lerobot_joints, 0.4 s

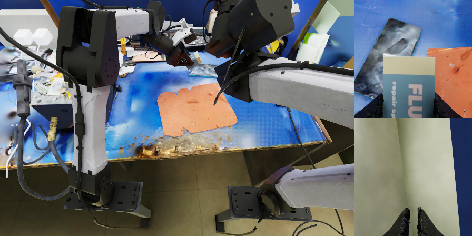R joints 38 78 51 64 47 80, 362 -108 438, 88 -25 41, 45 19 -87, 10. L joints -14 130 104 -41 46 51, 468 -6 99, 9 -76 -64, -97 -21 11, 37. Camera -75 1 562, 53 5 -85, 5 -100 -3
{"right_j1.pos": 37.9, "right_j2.pos": 77.6, "right_j3.pos": 50.5, "right_j4.pos": 63.6, "right_j5.pos": 46.7, "right_j6.pos": 79.5, "right_grip.pos": 11, "left_j1.pos": -13.5, "left_j2.pos": 130.0, "left_j3.pos": 104.2, "left_j4.pos": -41.1, "left_j5.pos": 45.9, "left_j6.pos": 51.5, "left_grip.pos": 40}

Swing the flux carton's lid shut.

{"right_j1.pos": 37.6, "right_j2.pos": 75.6, "right_j3.pos": 52.1, "right_j4.pos": 60.9, "right_j5.pos": 45.3, "right_j6.pos": 77.8, "right_grip.pos": 12, "left_j1.pos": -22.6, "left_j2.pos": 137.4, "left_j3.pos": 118.0, "left_j4.pos": -43.4, "left_j5.pos": 23.0, "left_j6.pos": 34.0, "left_grip.pos": 37}
